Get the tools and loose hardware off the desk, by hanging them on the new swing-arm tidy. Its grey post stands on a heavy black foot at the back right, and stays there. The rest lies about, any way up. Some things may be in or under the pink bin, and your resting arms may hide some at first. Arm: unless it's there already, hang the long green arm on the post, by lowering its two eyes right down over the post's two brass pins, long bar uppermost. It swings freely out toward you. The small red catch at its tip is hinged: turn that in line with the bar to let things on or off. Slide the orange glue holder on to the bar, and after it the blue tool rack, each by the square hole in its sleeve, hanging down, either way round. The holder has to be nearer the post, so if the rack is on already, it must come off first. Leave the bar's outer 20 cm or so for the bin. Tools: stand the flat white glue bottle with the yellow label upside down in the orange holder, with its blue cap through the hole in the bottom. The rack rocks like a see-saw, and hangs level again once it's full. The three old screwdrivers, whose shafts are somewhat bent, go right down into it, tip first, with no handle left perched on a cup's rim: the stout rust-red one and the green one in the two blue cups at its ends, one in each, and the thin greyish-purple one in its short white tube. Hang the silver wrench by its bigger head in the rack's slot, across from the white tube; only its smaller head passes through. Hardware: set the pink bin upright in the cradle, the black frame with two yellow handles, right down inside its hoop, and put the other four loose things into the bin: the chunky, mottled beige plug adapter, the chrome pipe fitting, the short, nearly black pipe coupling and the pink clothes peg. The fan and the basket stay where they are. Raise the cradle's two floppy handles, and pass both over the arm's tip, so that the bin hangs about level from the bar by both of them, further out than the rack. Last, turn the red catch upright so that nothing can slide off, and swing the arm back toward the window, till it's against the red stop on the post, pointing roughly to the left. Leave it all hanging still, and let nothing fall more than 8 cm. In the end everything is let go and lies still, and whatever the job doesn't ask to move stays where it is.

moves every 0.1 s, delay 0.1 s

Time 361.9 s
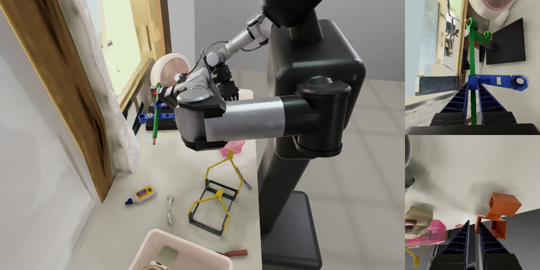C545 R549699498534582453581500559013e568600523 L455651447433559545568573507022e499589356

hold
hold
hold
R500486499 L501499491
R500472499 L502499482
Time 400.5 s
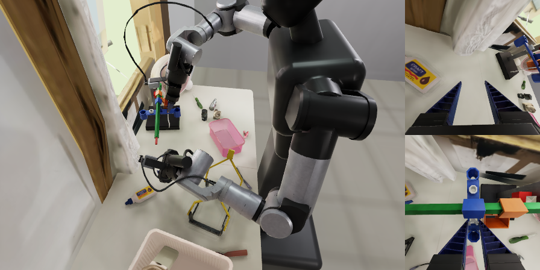C545 R463663455465594497489499599027e527580503 L458687394446564555517444581060e551641325

L488504478495489486506
L489502481494490486507
L489502480493490486500
L490501482492489487500
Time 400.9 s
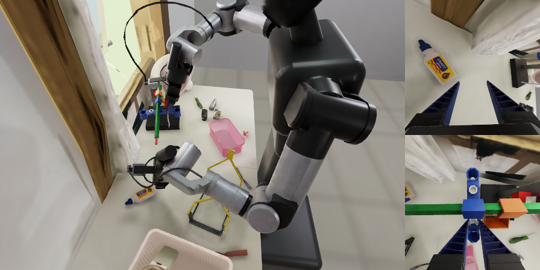C545 R463663455465594497490499599027e527580503 L454688386454579541493451587069e542639328

L490501482491489488500e473492515
L492499485491490488500
L492498485491489488500
L493498487490489489500
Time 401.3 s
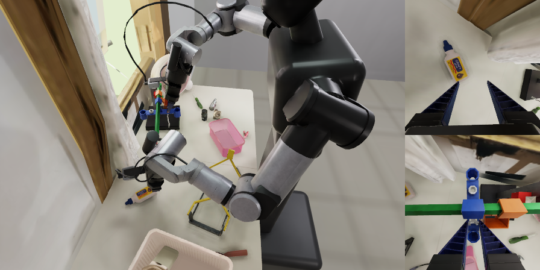C545 R463663455465594497490499599027e527580503 L451689379463590525473464589069e532635333

L495499490491490490500
L497499494494494493500
L497498494493494494500
L498499494492493494500
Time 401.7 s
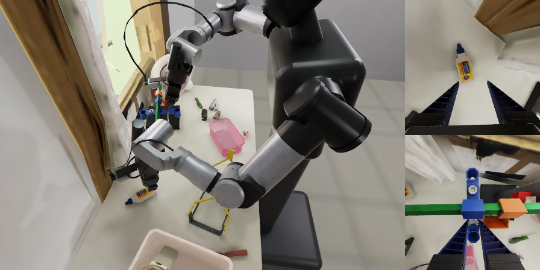C545 R463663455465594497490499599027e527580503 L449688374474596508456481588069e522629339

L498498496493494495500
L500499496496496496500
L499498497495495496500e486486505
L499498495492493494500e482481510
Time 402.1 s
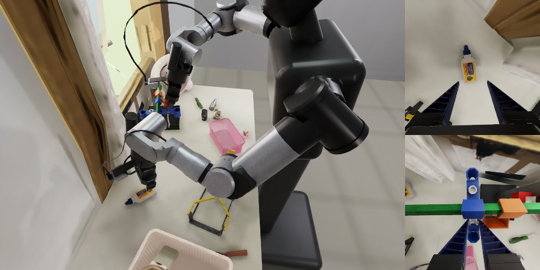C545 R463663455465594497490499599027e527580503 L448688373480598498448491585069e516625344

L498497494490493494500
L499498497494496497500
hold
L501501498
